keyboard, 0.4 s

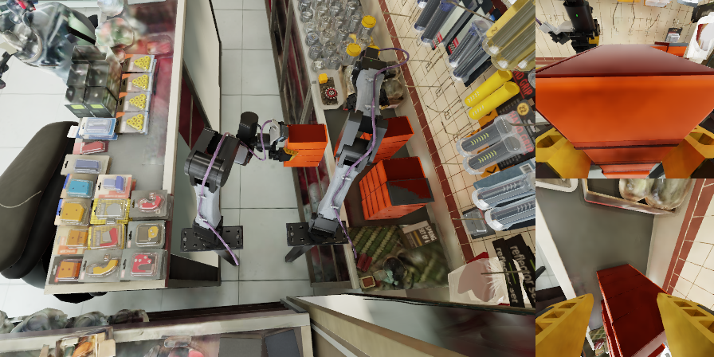R 382 855 582, 45 89 3, 89 -45 12, 77. L 116 879 459, 99 13 1, 1 -2 -100, 63. Camera 994, 2 94 35, 100 -3 0

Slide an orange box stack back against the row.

R> d15 f45 w2 k6 e2 l3 x1 L> a46 r26 w13 i2 q7 l1 x42
